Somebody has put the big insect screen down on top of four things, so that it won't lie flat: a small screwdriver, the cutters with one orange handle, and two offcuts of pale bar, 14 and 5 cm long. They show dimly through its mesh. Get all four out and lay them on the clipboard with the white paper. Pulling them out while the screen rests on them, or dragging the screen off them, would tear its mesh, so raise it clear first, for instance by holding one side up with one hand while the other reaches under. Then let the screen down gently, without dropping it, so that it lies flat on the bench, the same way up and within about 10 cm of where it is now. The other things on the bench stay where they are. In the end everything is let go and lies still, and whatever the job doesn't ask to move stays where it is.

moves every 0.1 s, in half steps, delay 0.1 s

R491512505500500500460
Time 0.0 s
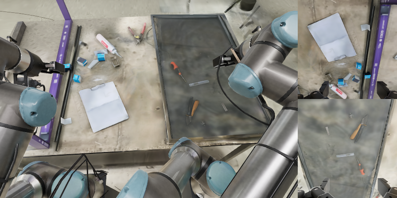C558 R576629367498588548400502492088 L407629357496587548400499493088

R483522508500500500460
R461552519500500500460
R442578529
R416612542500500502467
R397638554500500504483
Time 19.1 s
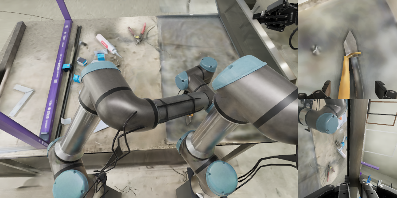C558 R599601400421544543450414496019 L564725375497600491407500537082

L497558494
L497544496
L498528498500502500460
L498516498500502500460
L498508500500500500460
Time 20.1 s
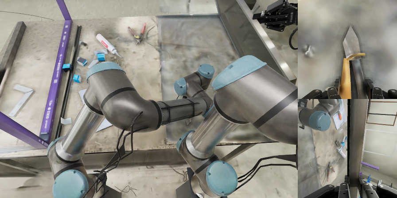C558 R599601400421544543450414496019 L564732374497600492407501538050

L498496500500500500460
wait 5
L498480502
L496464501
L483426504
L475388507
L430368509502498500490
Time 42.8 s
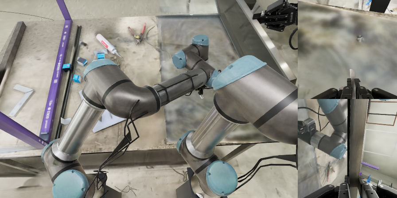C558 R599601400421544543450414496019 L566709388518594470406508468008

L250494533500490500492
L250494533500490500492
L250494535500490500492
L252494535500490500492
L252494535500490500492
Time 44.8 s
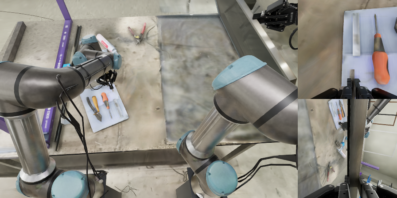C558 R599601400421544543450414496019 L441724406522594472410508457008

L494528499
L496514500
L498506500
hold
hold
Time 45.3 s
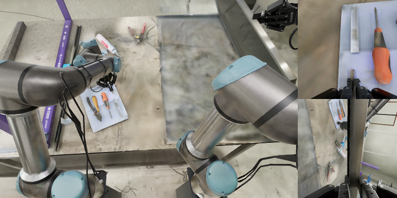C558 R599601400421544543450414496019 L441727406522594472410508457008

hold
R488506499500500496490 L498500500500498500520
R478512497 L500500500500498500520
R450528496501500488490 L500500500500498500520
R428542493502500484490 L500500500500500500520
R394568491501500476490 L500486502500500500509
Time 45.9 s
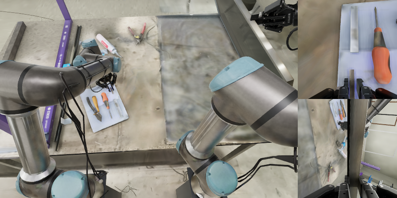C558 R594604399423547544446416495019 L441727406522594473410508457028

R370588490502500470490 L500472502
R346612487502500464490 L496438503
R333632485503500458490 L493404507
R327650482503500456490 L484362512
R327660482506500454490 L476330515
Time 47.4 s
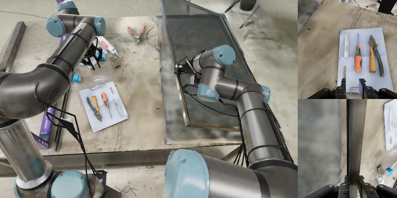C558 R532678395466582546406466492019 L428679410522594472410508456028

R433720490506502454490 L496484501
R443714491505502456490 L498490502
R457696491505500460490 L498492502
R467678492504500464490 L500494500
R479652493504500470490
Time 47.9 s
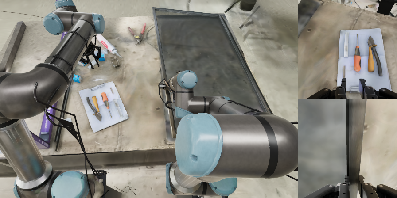C558 R523710394485586548401488492019 L428677411522594472410508457028

R485630494503500474490
R490600497502500480490
R494578497502500484490
R496556498501500488490
R498542500501500492490
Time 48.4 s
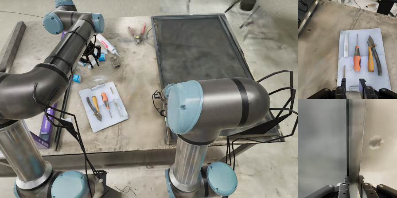C558 R522727393495587549400499492019 L428677410522594473410508457028

R500528500
R500516500
R500508500
hold
R500502500500500500526
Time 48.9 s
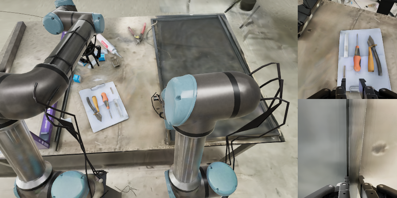C558 R521730393497587550400501492019 L428677410522594473410508457028

R500502500500500500526
R500502500500500500526
R500502500500500500526
R500486500500500500525
R500468500500500500507
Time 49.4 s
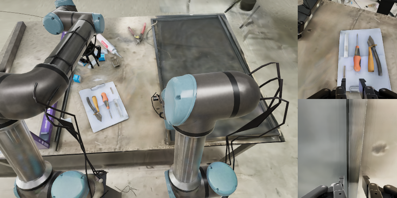C558 R521730393497587550400501492045 L428677410522594473410508457028

R506426497
R513388494
R532348482
R552320470
R567318460
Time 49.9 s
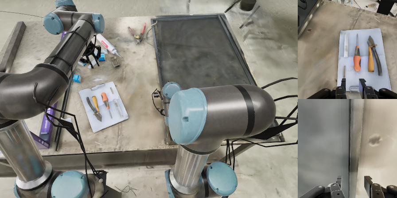C558 R524716392497587550400501492045 L428677410522594473410508457028

R578324453
R574352455
R568376458
R550410468
R537436476
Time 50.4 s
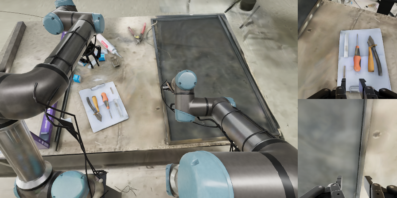C558 R534693386497587550400501492045 L428677410522594473410508457028

R522462485
R513478492
R506488497
R504494499
R502496500
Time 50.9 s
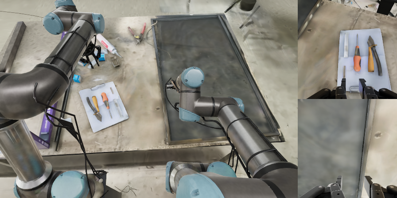C558 R537688384497587550400501492045 L428677410522594473410508457028

hold
hold
hold
hold
hold
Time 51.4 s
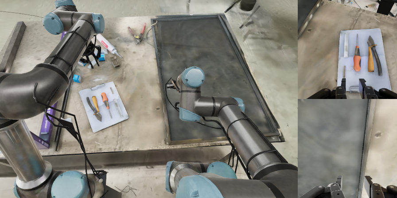C558 R537688384497587550400501492045 L428677410522594473410508457028

hold
hold
hold
hold
hold
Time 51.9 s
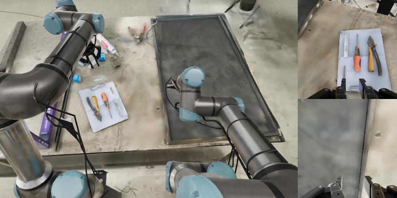C558 R537688384497587550400501492045 L428677410522594473410508457028

hold
hold
hold
hold
hold
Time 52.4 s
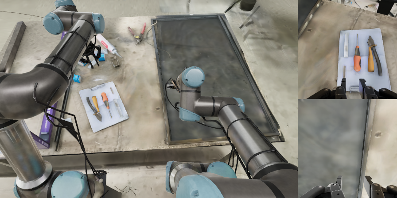C558 R537688384497587550400501492045 L428677410522594473410508457028

done
